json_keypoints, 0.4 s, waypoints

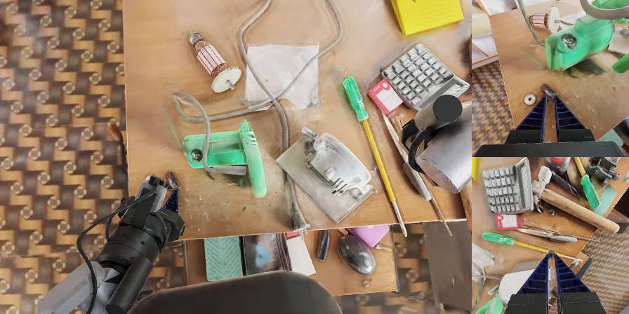R 266 -387 103, 10 -17 -98, -89 -46 -1, 14. L 300 69 17, 65 -41 -64, -53 -85 0, 18. Camera 172 -39 1012, 17 -3 -99, -17 -99 0
{"right": {"points": [254.4, -365.9, 220.5, 281.6, -378.8, 103.1, 251.3, -394.4, 102.7]}, "left": {"points": [221.9, 117.6, 93.7, 290.4, 52.7, 17.2, 310.6, 85.0, 17.3]}}

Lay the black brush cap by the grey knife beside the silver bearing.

{"right": {"points": [258.9, -321.7, 257.8, 284.4, -333.0, 140.6, 268.9, -345.5, 140.2]}, "left": {"points": [220.9, 117.3, 90.6, 286.3, 48.3, 13.3, 312.0, 89.7, 13.5]}}
